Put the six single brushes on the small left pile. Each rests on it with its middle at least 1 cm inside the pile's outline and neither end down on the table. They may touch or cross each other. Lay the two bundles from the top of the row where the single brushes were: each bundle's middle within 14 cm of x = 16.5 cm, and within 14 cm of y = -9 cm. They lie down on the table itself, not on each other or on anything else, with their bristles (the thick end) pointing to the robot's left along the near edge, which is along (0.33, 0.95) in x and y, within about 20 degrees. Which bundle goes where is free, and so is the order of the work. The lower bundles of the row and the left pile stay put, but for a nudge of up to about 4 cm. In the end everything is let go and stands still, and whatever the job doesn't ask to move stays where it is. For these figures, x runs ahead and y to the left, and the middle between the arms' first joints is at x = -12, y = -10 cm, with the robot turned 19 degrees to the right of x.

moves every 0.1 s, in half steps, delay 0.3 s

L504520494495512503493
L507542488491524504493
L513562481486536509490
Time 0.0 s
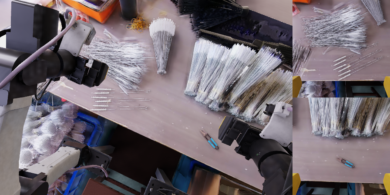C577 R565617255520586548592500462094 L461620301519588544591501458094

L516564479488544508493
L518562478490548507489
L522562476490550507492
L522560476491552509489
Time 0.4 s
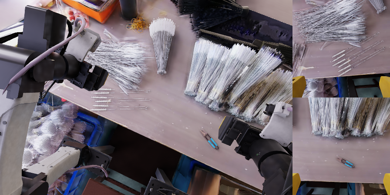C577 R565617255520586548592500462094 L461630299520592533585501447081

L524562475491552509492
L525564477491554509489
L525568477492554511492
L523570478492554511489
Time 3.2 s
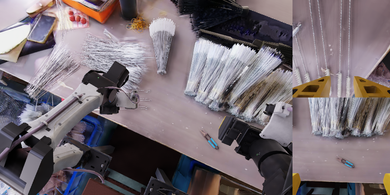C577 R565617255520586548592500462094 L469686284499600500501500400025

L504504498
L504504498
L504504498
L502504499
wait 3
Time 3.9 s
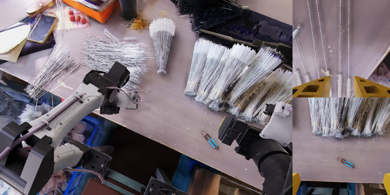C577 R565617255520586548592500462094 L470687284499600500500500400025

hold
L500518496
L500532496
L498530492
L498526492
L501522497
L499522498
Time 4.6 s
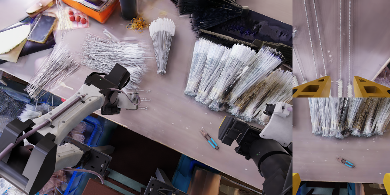C577 R565617255520586548592500462094 L470691283499600499499499400025

L498520496
L499518498
L497514495
L494512492496498502500
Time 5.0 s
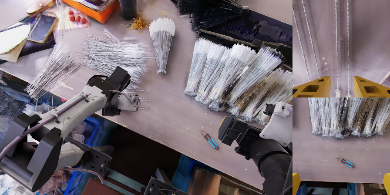C577 R565617255520586548592500462094 L470695283499600500499500400025

L493508490
L495506494
L495506494
L495506494
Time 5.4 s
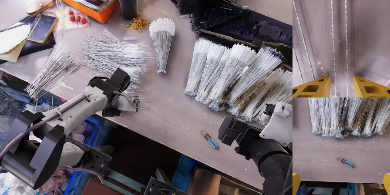C577 R565617255520586548592500462094 L470696283499600499499499400025

L495506494
L495506494
L495506494
L495506494
L495506494
L495506494496498502475
L495506494496498502475
L496506491495498503493
L493506490495498503493
L494506492495498503494
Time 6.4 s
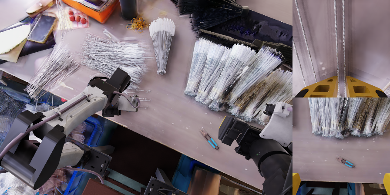C577 R565617255520586548592500462094 L470696283499600500499500400007

L496506491
L496506491
L494506492
L494506492
L496506491
L496506491
L494506492
L494506492
L496480491
L496456491
L496412502
L508374525510498493494
L488374554517488490495
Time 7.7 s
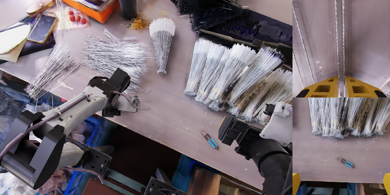C577 R565617255520586548592500462094 L468696280495600494499494400006

L462394569515478490495
L442432572511472495495
L438456570509474496495
L436472566507474497495
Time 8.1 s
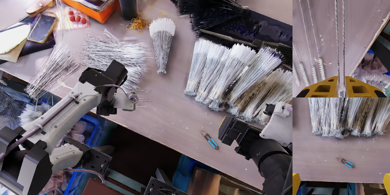C577 R565617255520586548592500462094 L465679283496600495505495400006

L455482544504484498495
L455480544504484498495
L446478550504480498495
L432478562504474500495
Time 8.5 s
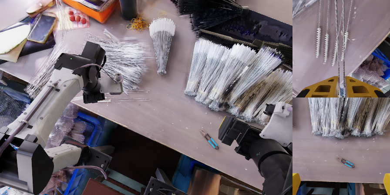C577 R565617255520586548592500462094 L454675293498600497520497402006

L453482545504482500495
L452484543504482500500
L443484547504480498500
L426484558504474498500
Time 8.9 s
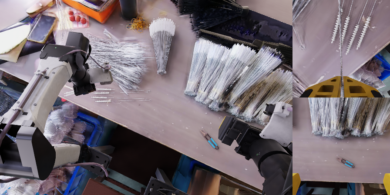C577 R565617255520586548592500462094 L446674300499600497531497405001

L448486540504482498499
L448488539506480499499
L439490540506478499500
L422494551504472500499
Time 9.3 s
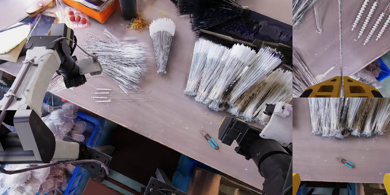C577 R565617255520586548592500462094 L436674306499600497542497409001

L445494538504480498499
L444496536504478500499
L436498537506474499499
L419502543506468499499
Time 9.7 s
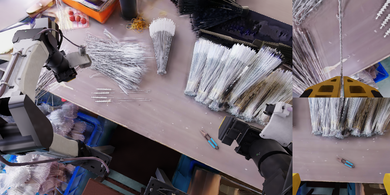C577 R565617255520586548592500462094 L427675311499600496552497415001

L440498533504476500499
L440500533506476499499
L433502537507472501499
L415508541507466501499
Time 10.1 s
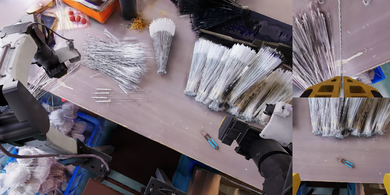C577 R565617255520586548592500462094 L417677315500600496561497421001

L438504532506474499499
L445510529506476499499
L448514530507476501499
L444520531507476501499
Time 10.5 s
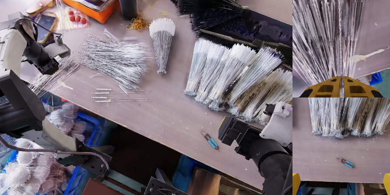C577 R565617255520586548592500462094 L407681319500600496571497430001

L450518524504476500499
L463508520504482500499
L473506517506486499499
L481508516507490501499
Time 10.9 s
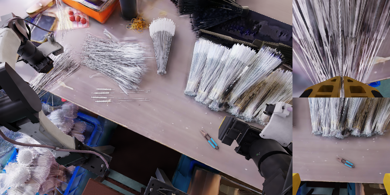C577 R565617255520586548592500462094 L401685322500600496576497435001

L482510513504492500499
L487514506502492499499
L488516503502492499499
L488516503504492498499
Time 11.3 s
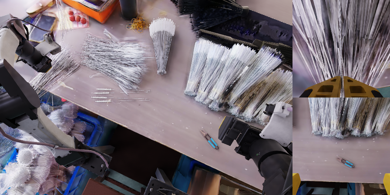C577 R565617255520586548592500462094 L398687324499600498578499437001

L490518498501492497499
L492518493498492496499
L492514493498492496499
L493508495498492496499
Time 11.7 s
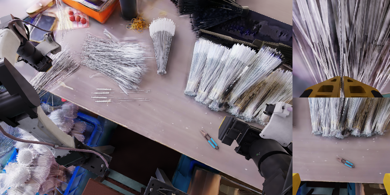C577 R565617255520586548592500462094 L398690325499600499578501437001

L493506495499494498499
L493506495499494498499
L493506495499492498499
L493506495499492498500
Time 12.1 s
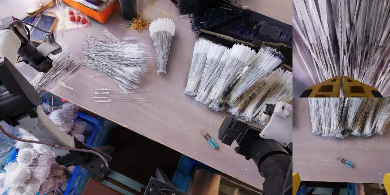C577 R565617255520586548592500462094 L398690325499600499578500438001

L493506495499494498499
L493506495499494498499
L493504495499494498499
L493504495499494498499
L493504495499494498499
L493504495499494498499
L493504495499494498499
L494504496499494498499
L496504497
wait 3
L500502500501498497514
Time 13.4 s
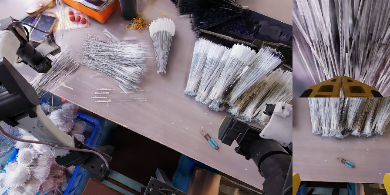C577 R565617255520586548592500462094 L397691324499600499579500439001

L500502500501498497513
L500502500501498497509
hold
hold
hold
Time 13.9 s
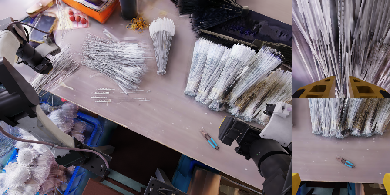C577 R565617255520586548592500462094 L396691324500600499580500440013

L503472501
L503446501
L521414501503508501500
L536388511511516504500
L559398507514524506500
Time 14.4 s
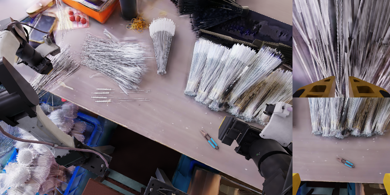C577 R565617255520586548592500462094 L398690322502600495580495440013

L575408513519530507500
L587430500513536505500
L563456492508526503500
L565466487505528502505
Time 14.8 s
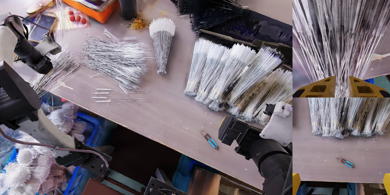C577 R565617255520586548592500462094 L404679321501600496576497435013

L572464483505530502505
L586460481508536503500
L564460489510528502500
L561464484508526503500
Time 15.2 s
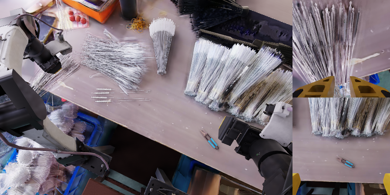C577 R565617255520586548592500462094 L415677319501600496567496426018

L569470478507530501500
L584472471507534501500
L562472481508528503500
L558476479510526502500
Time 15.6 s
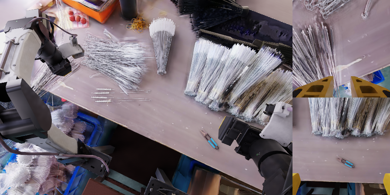C577 R565617255520586548592500462094 L428675315501600495554496416018

L565482473507528501500
L579482466507534501500
L558480479509526500500
L555484476509524500506
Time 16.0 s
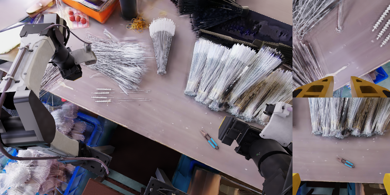C577 R565617255520586548592500462094 L437675311500600495545495411018

L561490471509526500506
L577492461509532500500
L556488473509524500500
L553490472509522500500
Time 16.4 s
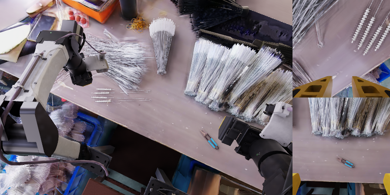C577 R565617255520586548592500462094 L447675306500600495532495405023

L560494469508522498500
L573498458508528498500
L553492472508520498500
L546500476508518498500
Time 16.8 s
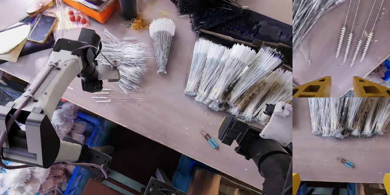C577 R565617255520586548592500462094 L457677300499600495518495402023

L544508477510518497500
L547512473508520498500
L540508476506516499500
L527498487508510498500
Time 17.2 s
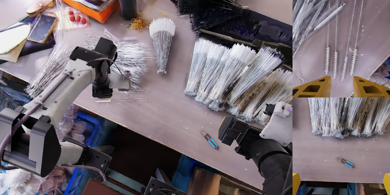C577 R565617255520586548592500462094 L465680295499600496507496400023

L516504492507506497500
L512508497505504497500
L510508497505504497500
L510506497505504497500
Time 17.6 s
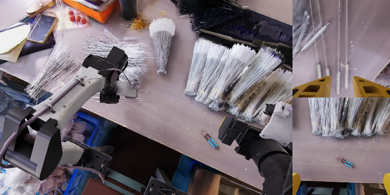C577 R565617255520586548592500462094 L470683292499600497501497400023

L509508496
L509510496
L509510496
L509510496
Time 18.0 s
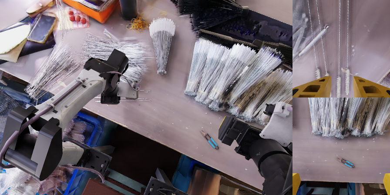C577 R565617255520586548592500462094 L470686292499600499501499400023

L509504496
L509500496
L507498497
L507498497
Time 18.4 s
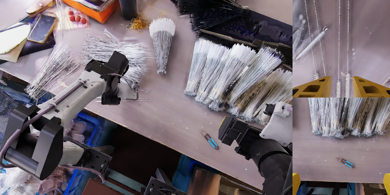C577 R565617255520586548592500462094 L470688292499600499501499400023

L507498497
L508496498
L508496498
L508496498
L508496498
L508496498
L506496499
L504496500
L503496501
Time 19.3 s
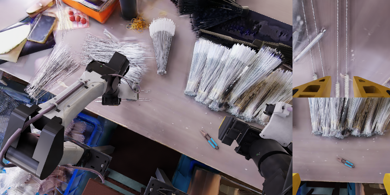C577 R565617255520586548592500462094 L471688292499600499500499400023

L501496502
L501496502
hold
hold
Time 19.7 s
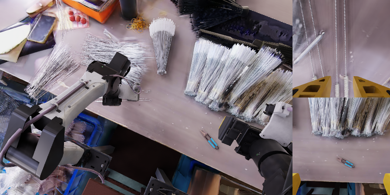C577 R565617255520586548592500462094 L471688292499600499499499400023

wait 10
L501516502
L501530502
L496534495
L493536490494498505500
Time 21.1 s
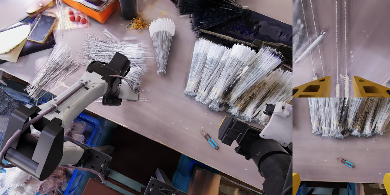C577 R565617255520586548592500462094 L472688292500600501499501400023

L493538490492498506500
L493538490492498506500
L493536490494500505500
L493534490494500505500
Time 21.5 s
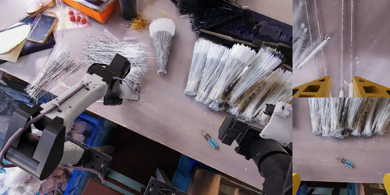C577 R565617255520586548592500462094 L472692293501600502500502400023

L489532487492500506500
L485530483488500508500
L486526485490500507500
L489522487492500506500
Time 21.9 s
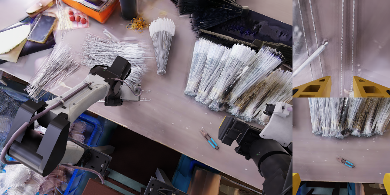C577 R565617255520586548592500462094 L472694293501600502500502400023

L490518489492500506500
L492516493494500505500
L492516493494500505500
L492514493494500505500
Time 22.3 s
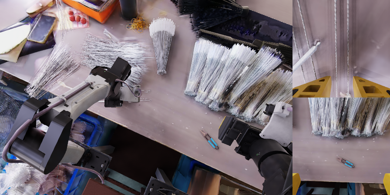C577 R565617255520586548592500462094 L472696292500600500500500400023

L492516493494500505500
L492516493494500505500
L492514493494500505500
L492514493494500505500
L492514493494500505500
L492514493494500505500
L492514493494500505500
L493512495
L494510496
L494510496
L494510496497500504476
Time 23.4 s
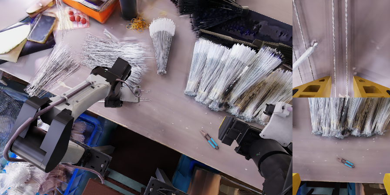C577 R565617255520586548592500462094 L471696292500600500500500400023

L494510496497500504476
L493510495495500504493
L492514493495500504500
L492514493495500503500
L492514493495500503500
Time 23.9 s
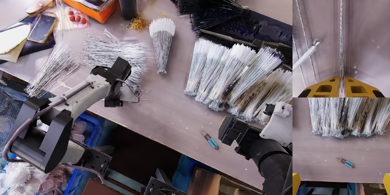C577 R565617255520586548592500462094 L471696292500600500500500400003

L492514493495500504497
L494514492495500504497
L492514493495500503497
L492514493495500503497
L492514493495500504497
L494514492495500504497
L492514493495500503497
L492514493495500503497
L494486492495500503497
L494458492495500503497
L491416500
L495378518
L479376552514488493500
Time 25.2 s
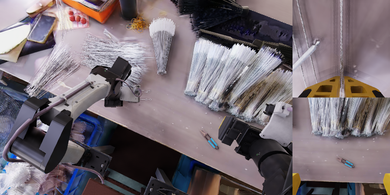C577 R565617255520586548592500462094 L470694290497600496500496400001

L452400567516474492500
L431440564512468497499
L427462560508472498499
L428470557506474499499
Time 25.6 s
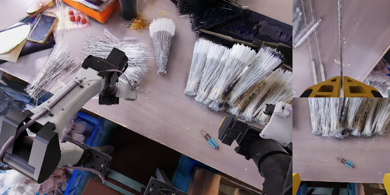C577 R565617255520586548592500462094 L466678293498600495507495400001

L446478544504482500499
L445488542503482501499
L437488544502480499499
L422488551503474501499
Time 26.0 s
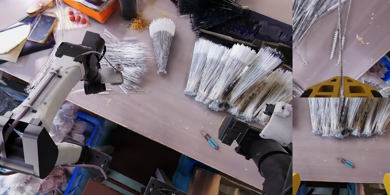C577 R565617255520586548592500462094 L455674301499600498525498403001

L441488539503482501499
L440492536503482501499
L431496537502478499499
L416498543503472501499
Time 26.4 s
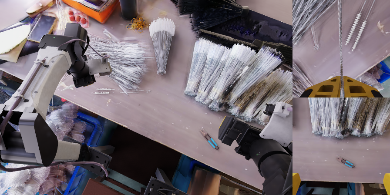C577 R565617255520586548592500462094 L445673306499600498538498407001

L440498531502482499499
L441500529503482501499
L431502531503478501499
L414506534503472501499
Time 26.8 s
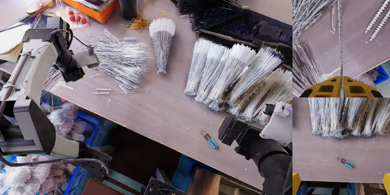C577 R565617255520586548592500462094 L434674311500600498550498413001

L439504525503480501499
L439508525503478501499
L430510529504476500499
L411516532505468502499
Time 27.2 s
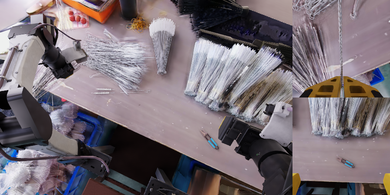C577 R565617255520586548592500462094 L424675313500600497560497420001

L432512524503476501499
L440518522503476501499
L442522523505478502499
L439526521505476502499
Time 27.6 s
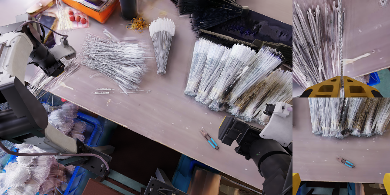C577 R565617255520586548592500462094 L413679316501600497570497429001

L444522518503478501499
L461510516503484501499
L472514516503490501499
L480516514504494500499
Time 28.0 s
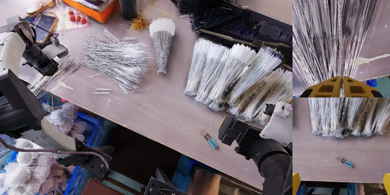C577 R565617255520586548592500462094 L406683318501600497578498437001

L481520511
L485520505
L487524500
L489526496
